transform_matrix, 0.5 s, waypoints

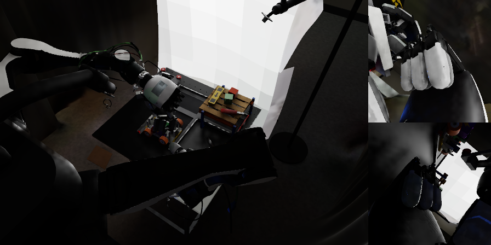R 304 -127 85, 63 76 16, -56 30 77, 83, tips 32 125 72, 35 16 80, 23 74 6, 39 72 -7, 54 70 -19. L 356 -36 153, -40 -18 -90, -9 -97 24, 13, tips 36 -93 72, 35 -53 74, 19 -74 13, 34 -73 -1, 49 -73 -14. Camera -164 -429 899, 55 34 -77, 53 -85 0
right matrix: -0.545 -0.558 0.625 0.304 0.572 0.298 0.764 -0.127 -0.613 0.774 0.157 0.085; gripper: 0.083; thumb: 0.032 0.125 0.072; index: 0.035 0.016 0.080; middle: 0.023 0.074 0.006; ring: 0.039 0.072 -0.007; little: 0.054 0.070 -0.019
left matrix: 0.910 -0.095 -0.403 0.356 -0.182 -0.966 -0.184 -0.036 -0.372 0.241 -0.896 0.153; gripper: 0.013; thumb: 0.036 -0.093 0.072; index: 0.035 -0.053 0.074; middle: 0.019 -0.074 0.013; ring: 0.034 -0.073 -0.001; little: 0.049 -0.073 -0.014

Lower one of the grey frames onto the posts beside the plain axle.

right matrix: -0.545 -0.558 0.625 0.304 0.572 0.298 0.765 -0.127 -0.613 0.774 0.157 0.085; gripper: 0.089; thumb: 0.032 0.124 0.072; index: 0.035 0.017 0.080
left matrix: 0.997 -0.052 0.057 0.381 -0.049 -0.997 -0.067 0.046 0.060 0.064 -0.996 0.155; gripper: 0.000; little: 0.048 -0.073 -0.014
